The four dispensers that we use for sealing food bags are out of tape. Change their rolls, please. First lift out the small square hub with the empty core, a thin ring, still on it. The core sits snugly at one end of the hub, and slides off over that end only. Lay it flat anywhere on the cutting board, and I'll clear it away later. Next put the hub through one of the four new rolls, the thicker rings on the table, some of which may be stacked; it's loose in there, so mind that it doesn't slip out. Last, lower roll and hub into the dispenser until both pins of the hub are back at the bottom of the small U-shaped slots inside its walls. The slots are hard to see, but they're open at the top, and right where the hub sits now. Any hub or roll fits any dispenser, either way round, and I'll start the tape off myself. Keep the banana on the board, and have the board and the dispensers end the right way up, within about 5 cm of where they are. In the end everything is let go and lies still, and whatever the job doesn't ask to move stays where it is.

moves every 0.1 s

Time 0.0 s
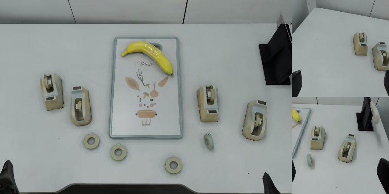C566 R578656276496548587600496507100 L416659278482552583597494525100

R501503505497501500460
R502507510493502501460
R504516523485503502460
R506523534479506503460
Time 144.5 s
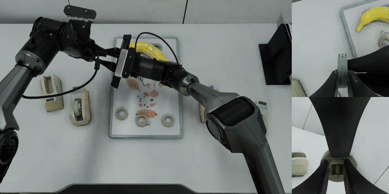C566 R464680365404501528524455586017 L462676363512591539596500472011

L502499499
L501499499
L501499499
L501499499
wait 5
R500500500500500500516
R500501500500500500516
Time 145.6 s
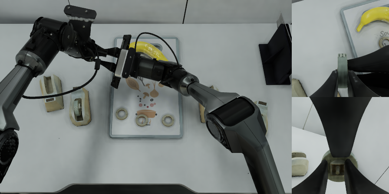C566 R464680365404501527524455586024 L462676364511591539596500472011

R500500501500500500513
hold
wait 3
R507500499 L496500500
R513500497 L492500502
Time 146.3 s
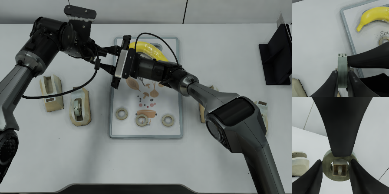C566 R464680365404501527524456586031 L462676363511591539596500472011

R527498490499502499540 L482503502498497500490
R539494485497505499540 L471505504498494501490
R552487476493511498540 L449514500494486503490
R560481470490515497535 L432522495490479504490
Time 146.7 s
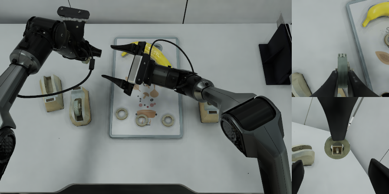C566 R476679358406507533528461587085 L455678362510593535598498478011

R565477463488520496522 L421531487486471504490
R569477459486523495508 L416536482484467504490
R571480457485525494500 L427535482485469503490
R572482455485526494500 L438532484487473502490
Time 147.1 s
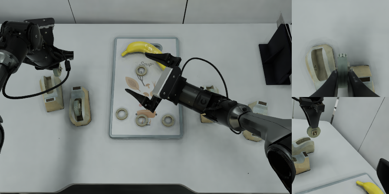C566 R495671346415516551545470584099 L436686358499598522600499507011

R573485454486526495500 L456524489491481501490
R572488452486526496500 L470517493494488501490
R571491450486524497500 L480511496497493502490
R571493449486524498500 L485508498498496502490
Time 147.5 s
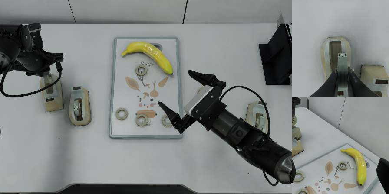C566 R523662328437529572570480569099 L427690355497599515598500522011

R572495449486522499500 L487507499498497502490
R572498449487521500500 L487507499499498502490
R571501448487520501500 L487506500499498502490
R572503448487521502500 L487506500499498502490
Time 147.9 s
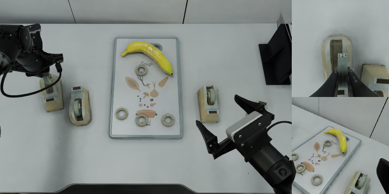C566 R546657311455536582584487552099 L427691354497599514597500522011

R569505447487522503500 L490505501
R565507445488522502500 L493504501
R558507442489523501500 L497502501
R552504440490524501500
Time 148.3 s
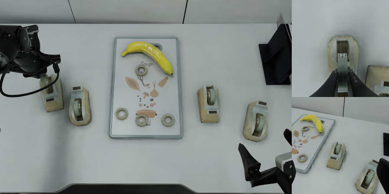C566 R568657293476543587596496528099 L424692354495599513597502523011

R536501444493520500500
R527502450494518499500
R518503466496513498500
R511503478497509499500
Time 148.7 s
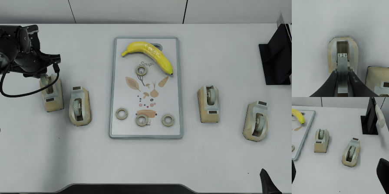C566 R577656278493547588600497509099 L424692355495599513597502523011

R505503490498504499500
R503502496
R502501499
R502500500
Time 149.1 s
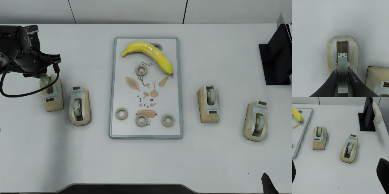C566 R577657276495548587600497508099 L424692355495599513597502523011

R502500500
R502501500
hold
L501501497500498500490
L502503494500497500490
L501508495
L501510498
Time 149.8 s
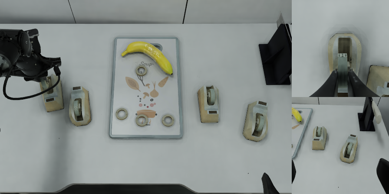C566 R577657276495548588600497507099 L424695353495599511596502526011

L500508501
L499508501
L499509501
L498511500
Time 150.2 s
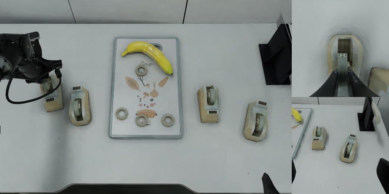C566 R578657276495548588600497507099 L424698353495599513596502527011

L499512501
L500513501
L500513501
L500513501
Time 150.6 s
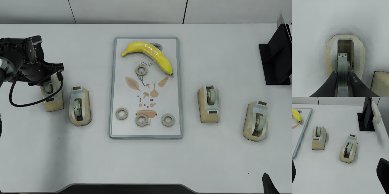C566 R578657276495548588600497507099 L424702353495599513596502526011

L500508501
L500504500
hold
hold
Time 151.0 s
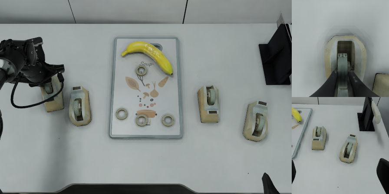C566 R578657276495548588600497507099 L424704353495599513596502526011

hold
L500500500500500500516
L500500500500500500516
L500500500500500500512
hold
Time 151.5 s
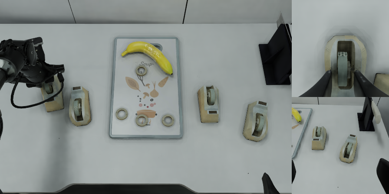C566 R578657276495548588600497507099 L424704353495599513596502526026

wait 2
L500492500
L501485500
L500469486503500501540
L499453473507500502540
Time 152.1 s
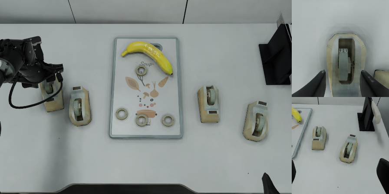C566 R578657276495548588600497507099 L424699351494599515596502526051

L496445453513500503540
L495446439516500503540
L494450431520500504527
L493452430523500504510
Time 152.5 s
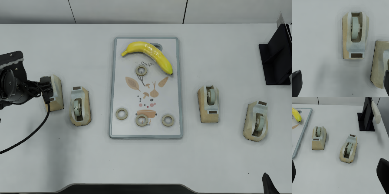C566 R578657276495548588600497507099 L422682330491594532596501527099

L493457430524500504500
L493460430525500504500
L493465432525500505500
L493468434525499505500
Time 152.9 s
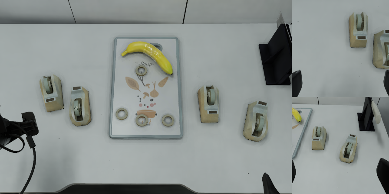C566 R578657276495548588600497507099 L420668306487581558597497526099

L492474436524499505500
L492478436523499504500
L493482444521499504500
L494487452517500503500
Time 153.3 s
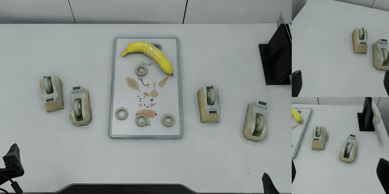C566 R578657276495548588600497507099 L417660286482560578596494527099

L496492467511501503500
L498496478507501501500
L499499488503501501500
L500499494
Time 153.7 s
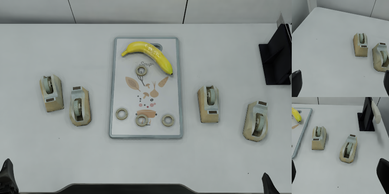C566 R578657276495548587600497507099 L416659279481553583596493526099

L500499497
hold
hold
hold
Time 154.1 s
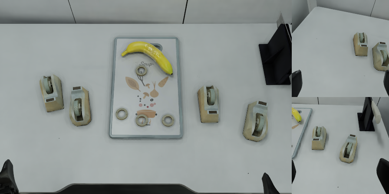C566 R578657276495548587600497507099 L416659279482553583596493526099

hold
hold
hold
hold
hold
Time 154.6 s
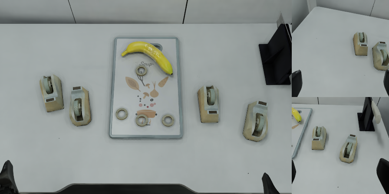C566 R578657276495548587600497507099 L416659278482553583596493526099

hold
hold
hold
hold
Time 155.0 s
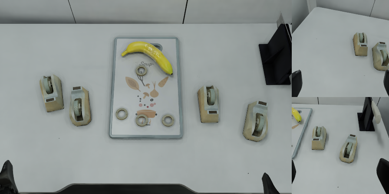C566 R578657276495548587600497507099 L416659278482553583596493526099

hold
hold
hold
hold
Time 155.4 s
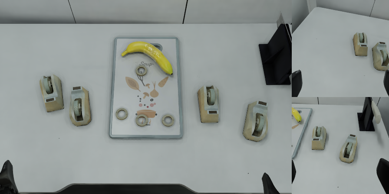C566 R578657276495548587600497507099 L416659278482553583596493526099

hold
hold
hold
hold
